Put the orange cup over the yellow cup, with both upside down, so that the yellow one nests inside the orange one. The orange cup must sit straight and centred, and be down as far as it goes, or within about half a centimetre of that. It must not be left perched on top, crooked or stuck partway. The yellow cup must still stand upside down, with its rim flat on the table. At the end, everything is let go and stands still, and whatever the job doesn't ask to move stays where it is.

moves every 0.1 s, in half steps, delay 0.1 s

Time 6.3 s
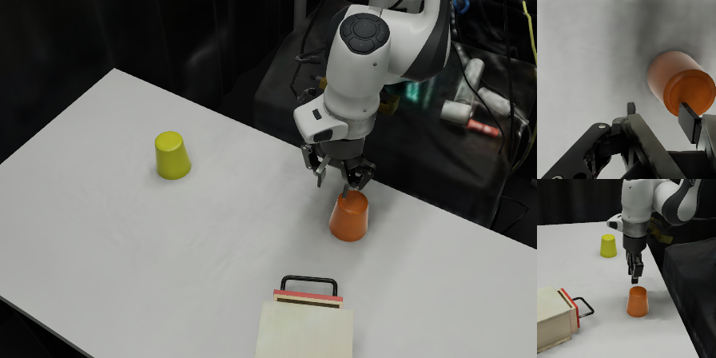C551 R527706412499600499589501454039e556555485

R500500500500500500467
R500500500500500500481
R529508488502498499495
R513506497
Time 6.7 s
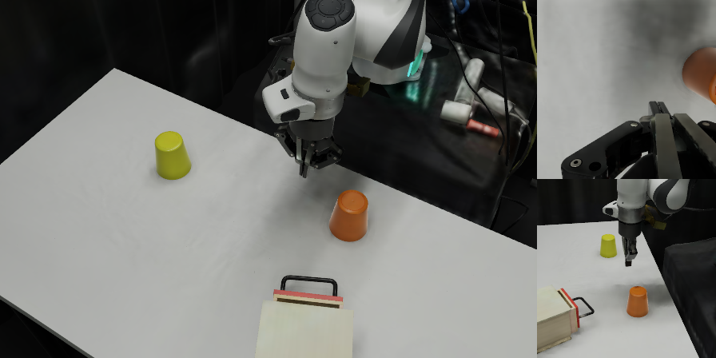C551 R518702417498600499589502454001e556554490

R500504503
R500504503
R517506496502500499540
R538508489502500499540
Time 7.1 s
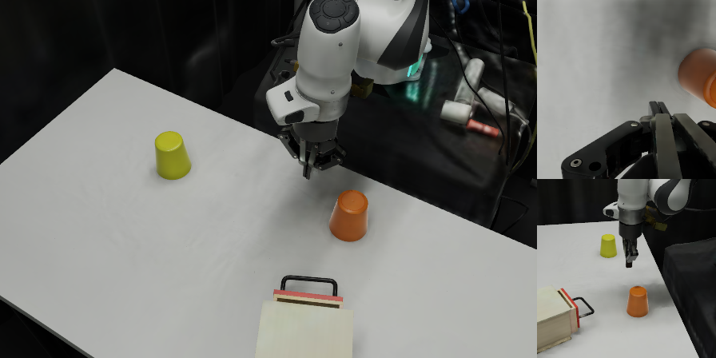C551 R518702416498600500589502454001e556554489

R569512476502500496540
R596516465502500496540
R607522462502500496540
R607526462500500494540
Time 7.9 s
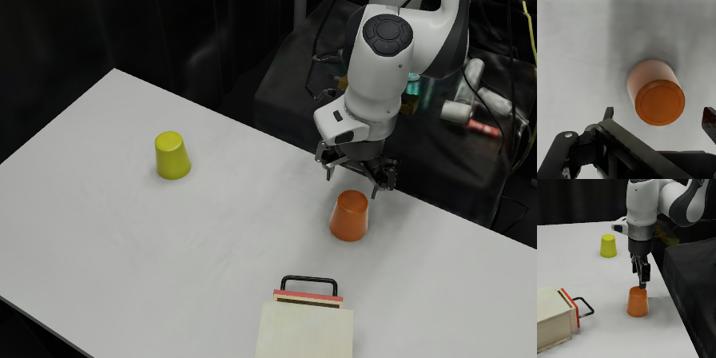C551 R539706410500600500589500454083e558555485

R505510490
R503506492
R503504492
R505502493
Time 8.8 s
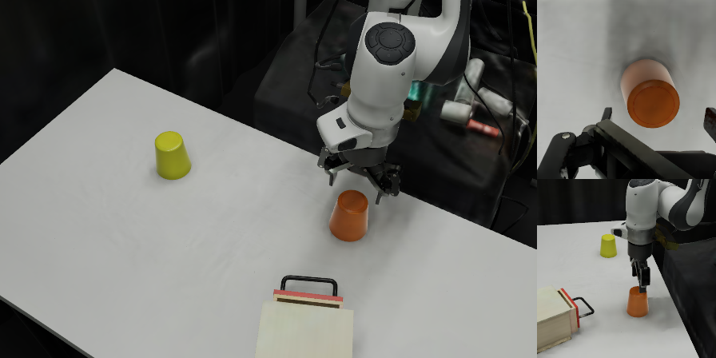C551 R540708408501600501589499455084e557556482

hold
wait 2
R497518503
R496534501
R498544501
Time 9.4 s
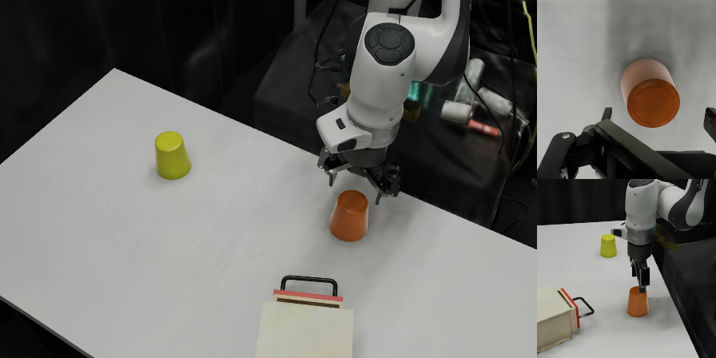C551 R540709408501600500589499455084e557556481

R498548501
R497544503
R493536501
R492528499
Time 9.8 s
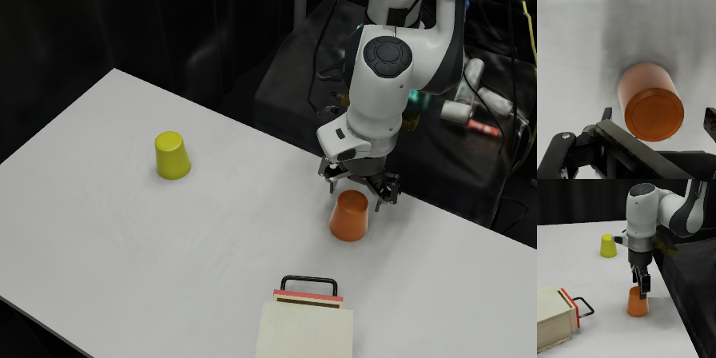C551 R541715409501600500589499455084e554559477

R492524499
R492522499
R494522500
R494518500
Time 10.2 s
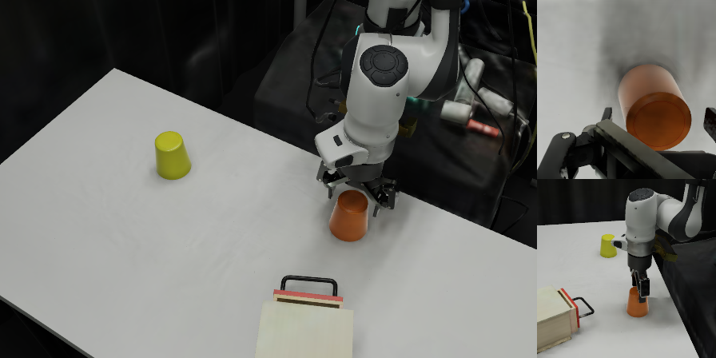C551 R540718408502600500589499454084e552560473

R494514500
R494508500
R496504501
hold
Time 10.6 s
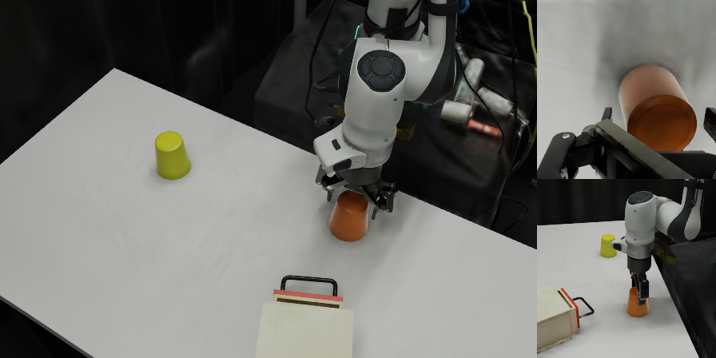C551 R540720408502600500589498454084e551562472

hold
hold
hold
hold
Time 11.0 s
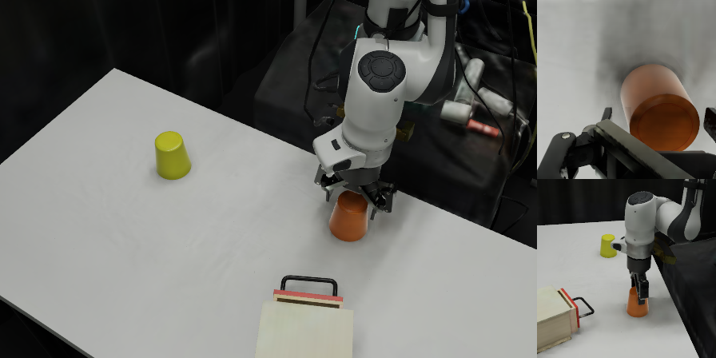C551 R539721408501600500589499454084e552562471

hold
hold
hold
R500500500498500501460
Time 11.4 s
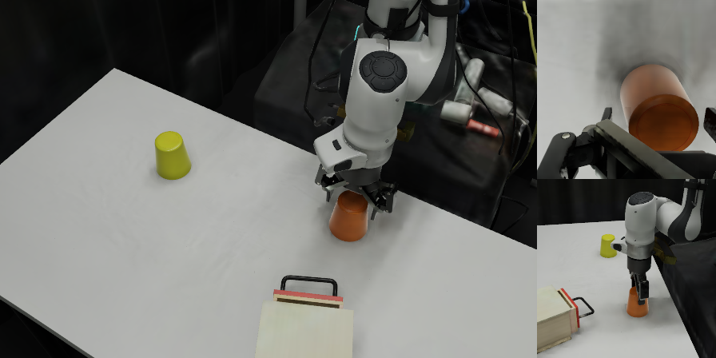C551 R540721408501600501589499455084e552562471

R500500500498500501460
R501500502498500501460
R503500503500500500460
R503502503500500500460
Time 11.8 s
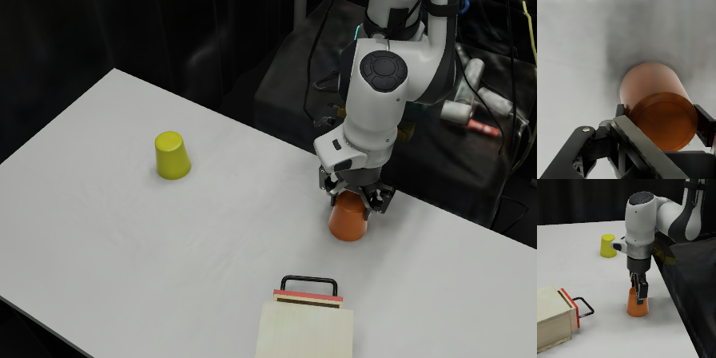C551 R539720408500600500589500455063e552562471

R503502503500500500460
R494478508500500500460
R483456511
R451430526
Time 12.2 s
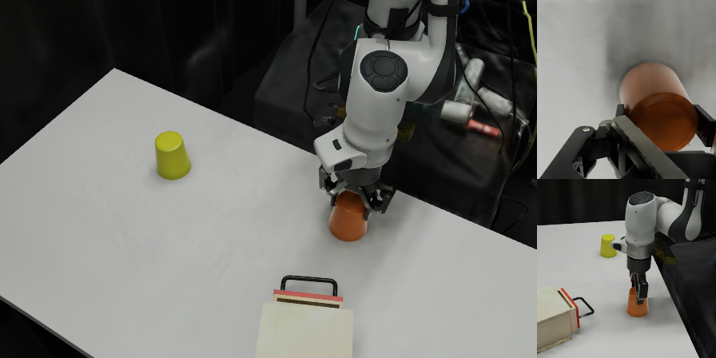C551 R539720408500600500589500455063e552561472

R419406543
R384396562
R366394575
R360406583
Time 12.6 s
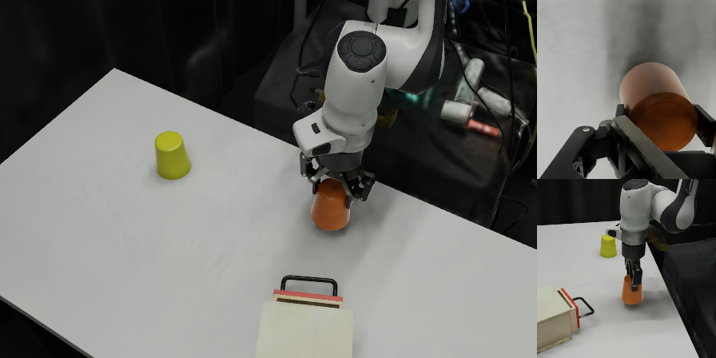C551 R527712411499600500589500454063e553558479

R360418583
R362432581
R363440577
R362448573500498494490
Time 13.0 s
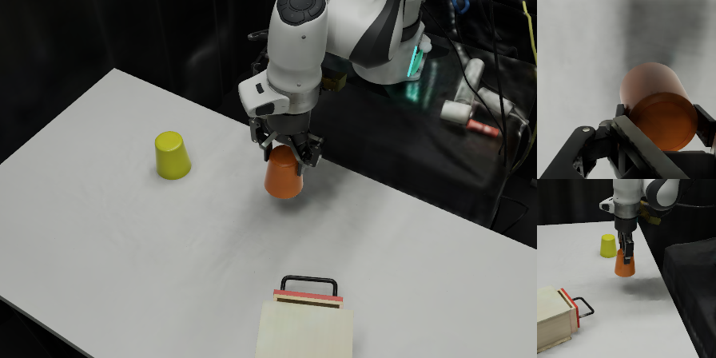C551 R505702423498600500588502453063e553554490

R357450567500496494490
R353456562500496494490
R352460561499496493490
R349472558499496493490
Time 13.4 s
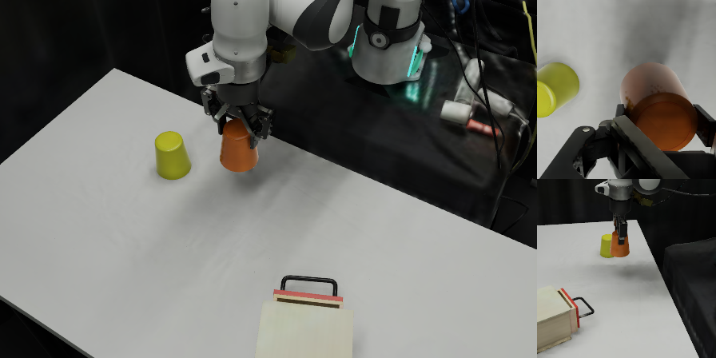C551 R483696434497600500588503453063e550554494

R346484557499496493490
R356498550499496493490
R366510543499496493490
R396516529499496490490
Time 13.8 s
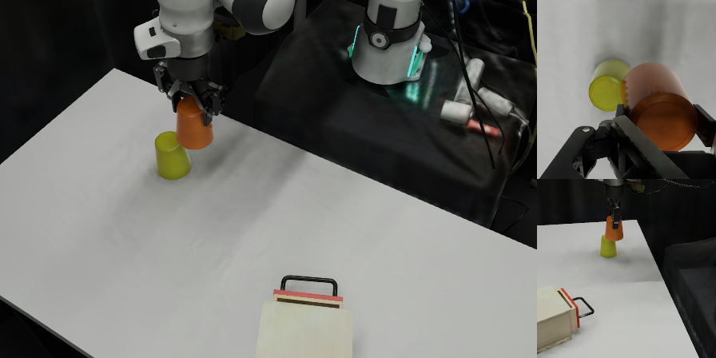C551 R461693445496600500588503453063e544555494

R421516518499496490490
R453510503498496491490
R476502494496496493490
R491496489496496493490
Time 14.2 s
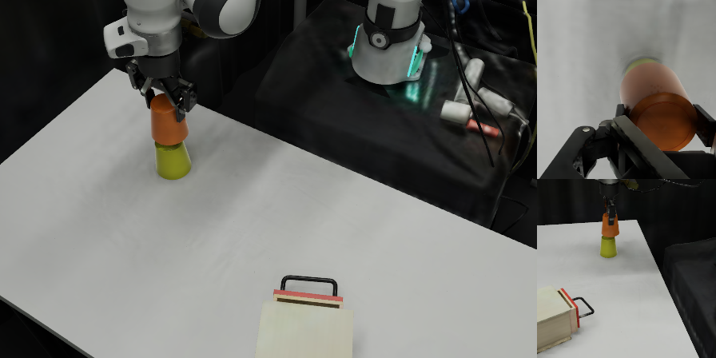C551 R449696450497600502588503453063e536559490

R498492488496496493490
R499490490496496493490
R499490490496496493490
R498492491495496494490
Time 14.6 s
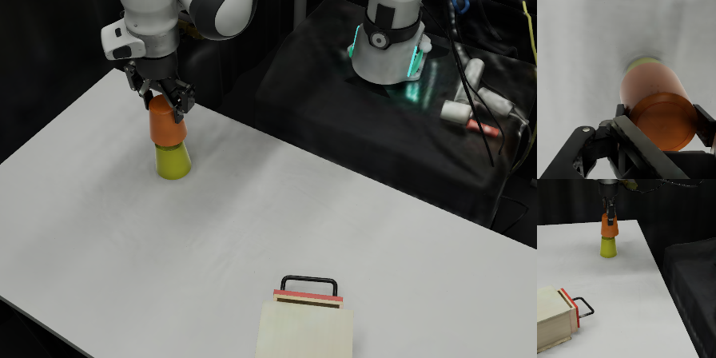C551 R449696449498600502588502453063e535559490

R498494494496496495490
hold
hold
hold
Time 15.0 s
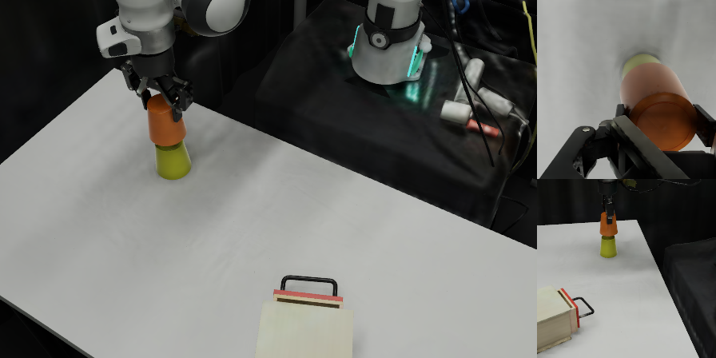C551 R448695448500600500589499454063e535559490

hold
hold
hold
hold
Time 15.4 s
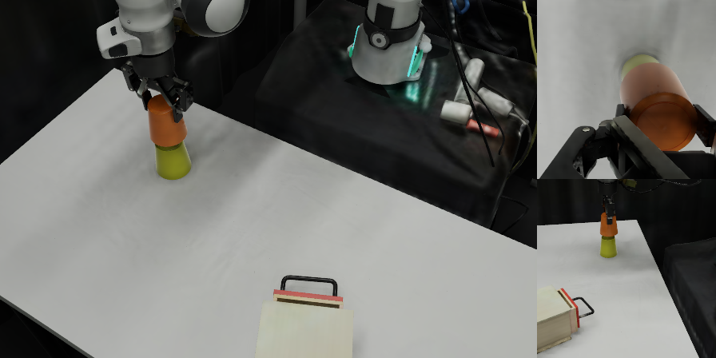C551 R449695448501600500589499454063e535560490

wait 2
R496518498
R493538495
R493564495
R492580494
R490570495
R492564497
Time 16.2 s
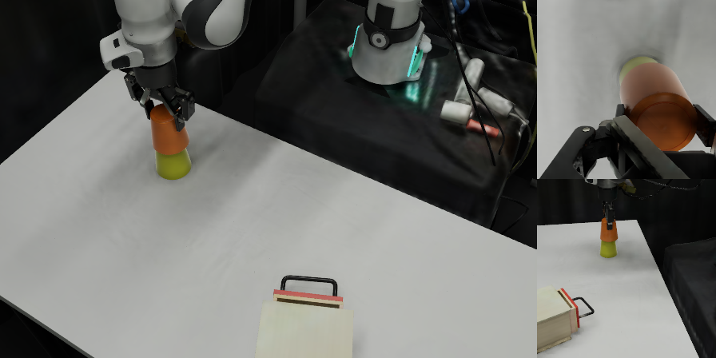C551 R449703448502600500589498454063e531562487

R492550497
R492542497
R492534497
R495524497
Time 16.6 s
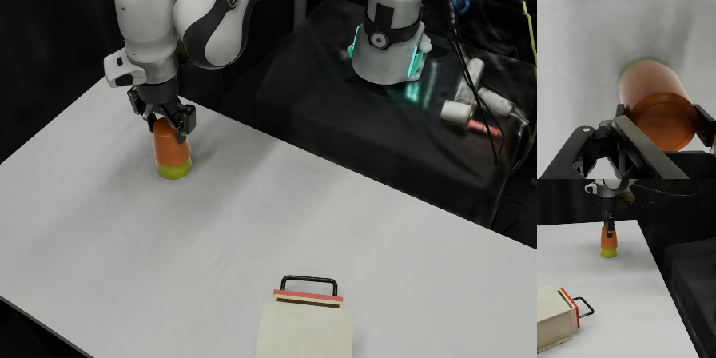C551 R449711448502600500589498454063e527566484

R495520497
R495518497
R495518497
R495520497
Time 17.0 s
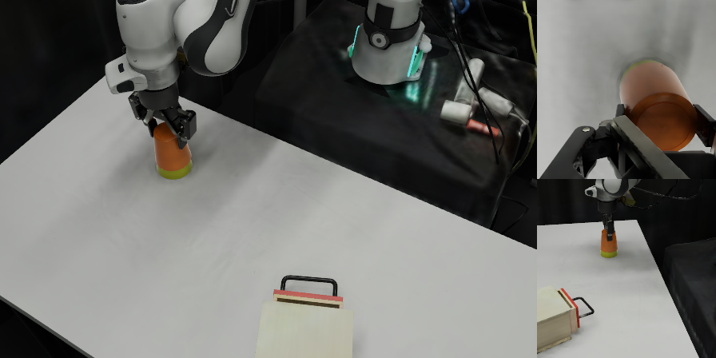C551 R448714448502600500589498454063e525568483

R495522497
R495518497
R495512497
R496506498
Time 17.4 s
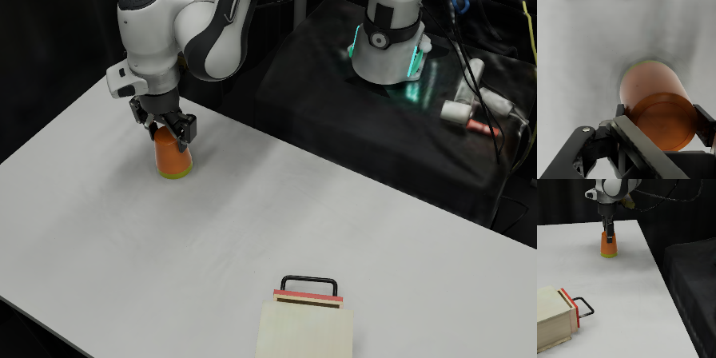C551 R448716448502600500589498454063e524569482

R496506498
R497506500
R499506498
R500506500
R500506500
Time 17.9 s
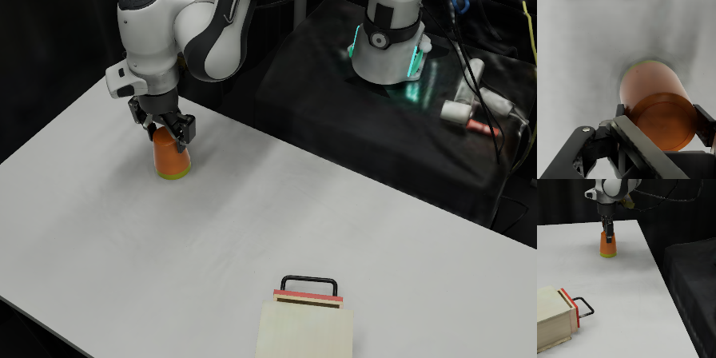C551 R448717447501600500589499454063e523569482

R501506502
R504506502
R504506502
R504506502
R504504502
R504504502
R504504502501500502522
R504504502501500502522
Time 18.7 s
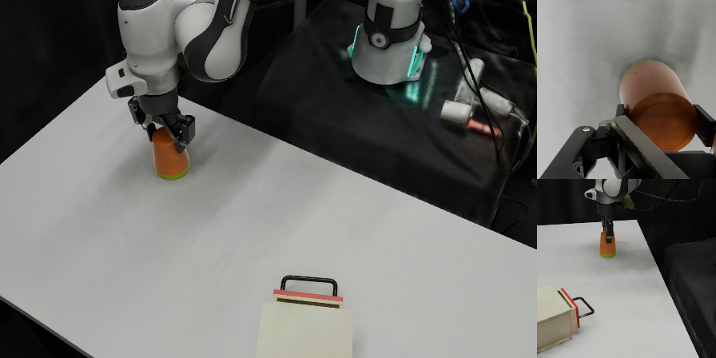C551 R447717447501600499589499454063e523569482

R504504502500500500522
R504504502502500499515
R504472502
R500440500
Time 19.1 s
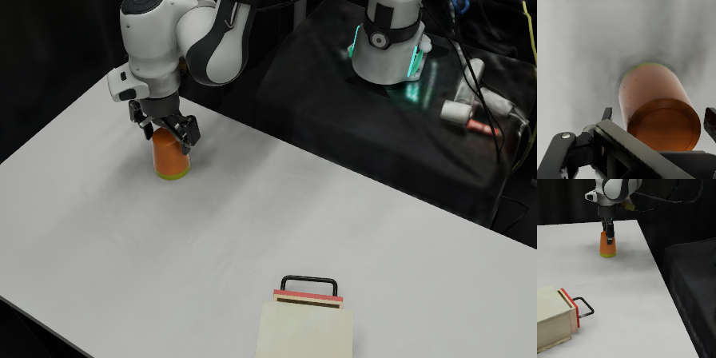C551 R448719448501600500589499455084e523570481

R500400500
R501366502
R505360506
R506366510
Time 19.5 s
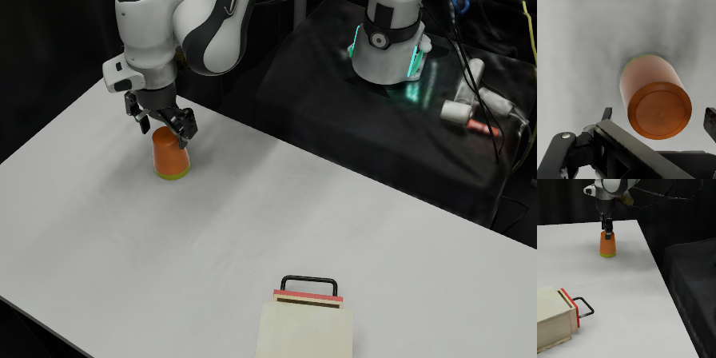C551 R447710446500600498589499455084e526567484

R510404515
R511442517
R513472518507502499500
R513486518507502499500
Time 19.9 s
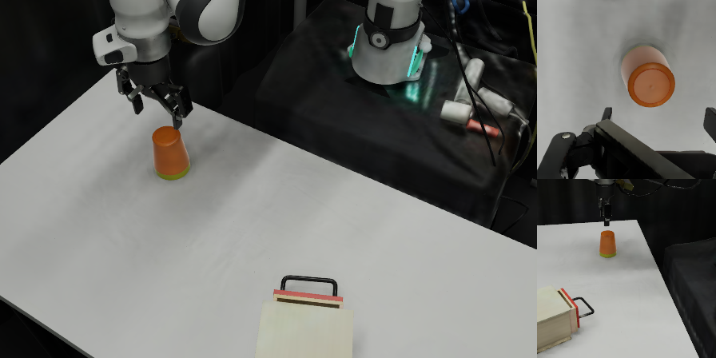C551 R446698445500600497589498455084e532561488

R513488518507502499500
R510486515508502501500
R509484511506502500500
R508484506
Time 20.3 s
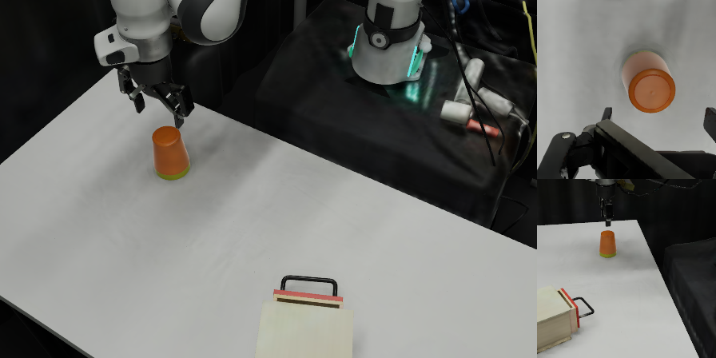C551 R447698447500600499589499455084e533561488

R508484503
R505490503
R503496503
hold
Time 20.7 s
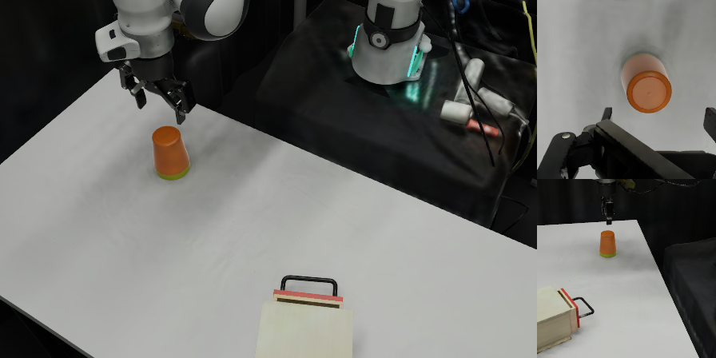C551 R448696448500600500589500455084e534560489

hold
R497504500
R496504498
R496502498
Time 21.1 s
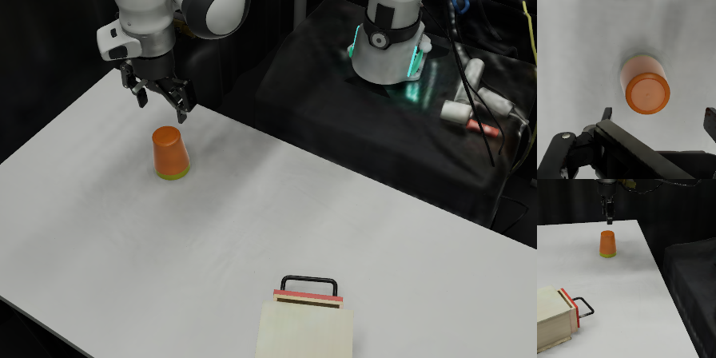C551 R448696448501600500589499454084e535560489

R496502498
R496502498
R496502498
R496502498
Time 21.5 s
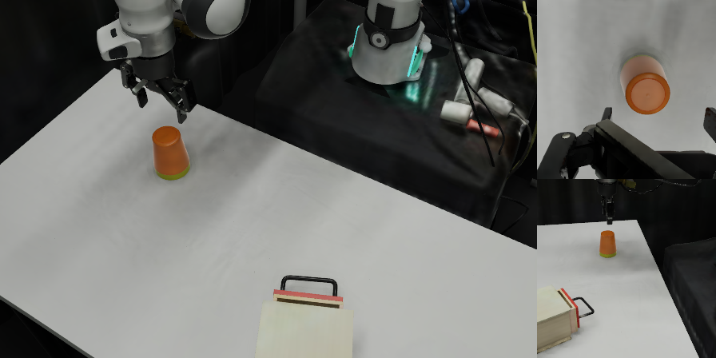C551 R448696448501600500589499454084e535560489

R496502498
R496502498
R496502498
R496502498
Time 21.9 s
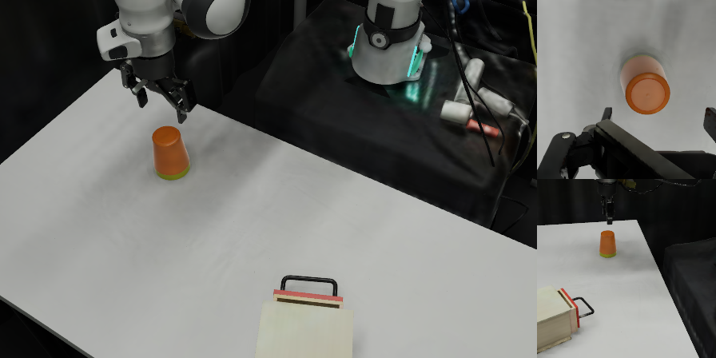C551 R448696448501600500589499454084e535560489

R496502498
R496502498
R496502498
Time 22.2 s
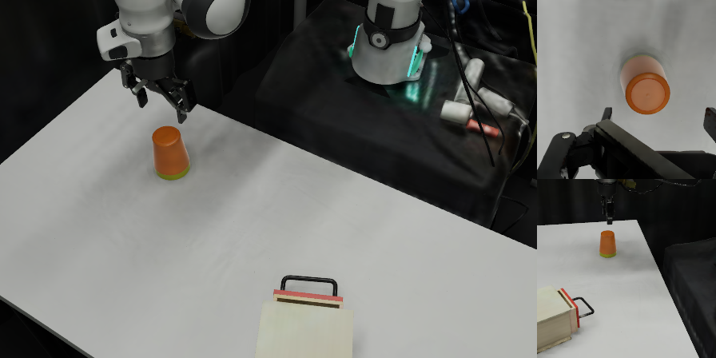C551 R448696448501600500589499454084e535560489

R496502498
R496502498
R496502498
done
